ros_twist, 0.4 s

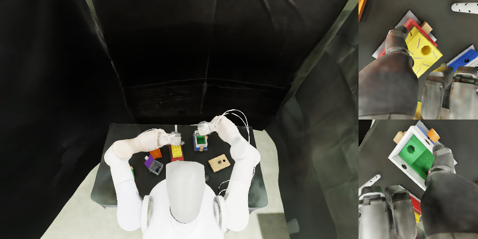R 589 -152 136, 50 3 -87, 4 -100 -1, 92, tips -62 -44 199, -60 -156 198, -22 -78 97, -3 -80 91, 16 -85 80. L 525 52 107, 49 8 -87, 16 -99 0, 88, tips -58 49 197, -57 152 197, -25 78 97, -3 80 93, 15 86 83. Camera -113 10 1352, 56 0 -83, 0 -100 -1

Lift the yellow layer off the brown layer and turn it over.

right_twist: {linear: {x: 0.000, y: 0.000, z: 0.000}, angular: {x: 0.00, y: 0.00, z: 0.00}}
right_gripper: {position: 0.095}
right_thumb: {thumb_x: 0.000, thumb_y: 0.000, thumb_z: 0.000}
right_index: {index_x: 0.000, index_y: 0.000, index_z: 0.000}
right_middle: {middle_x: 0.000, middle_y: 0.000, middle_z: 0.000}
right_ring: {ring_x: 0.000, ring_y: 0.000, ring_z: 0.000}
right_little: {little_x: 0.000, little_y: 0.000, little_z: 0.000}
left_twist: {linear: {x: 0.000, y: 0.001, z: -0.019}, angular: {x: 0.00, y: 0.00, z: 0.00}}
left_gripper: {position: 0.091}
left_thumb: {thumb_x: 0.000, thumb_y: 0.000, thumb_z: 0.000}
left_index: {index_x: 0.000, index_y: 0.000, index_z: 0.000}
left_middle: {middle_x: 0.000, middle_y: 0.000, middle_z: 0.000}
left_ring: {ring_x: 0.000, ring_y: 0.000, ring_z: 0.000}
left_little: {little_x: 0.000, little_y: 0.000, little_z: 0.000}
